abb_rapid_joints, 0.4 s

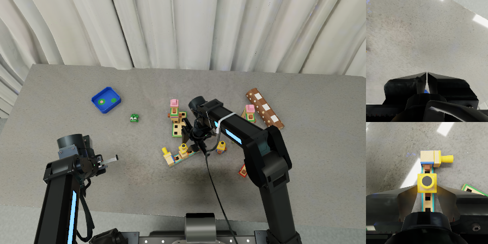R joints 28 133 96 -53 -29 91, 342 33 106, -23 45 -86, 89 45 0, 31. L joints 19 73 46 -46 0 1, 244 334 203, 29 11 -95, -31 95 2, 2. Camera 55 30 936, 43 1 -90, -1 -100 -2
T_ROB_R: MoveAbsJ [27.9,133.0,96.0,-52.5,-29.4,91.5], vmax, fine, tool0;
T_ROB_R: g_MoveTo 30.8;
T_ROB_L: MoveAbsJ [18.8,72.5,45.9,-45.6,-0.1,0.8], vmax, fine, tool0;
T_ROB_L: g_MoveTo 2.2;

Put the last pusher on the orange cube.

T_ROB_R: MoveAbsJ [28.1,134.9,95.1,-49.9,-29.2,91.3], vmax, fine, tool0;
T_ROB_R: g_MoveTo 0.0;
T_ROB_L: g_MoveTo 2.6;
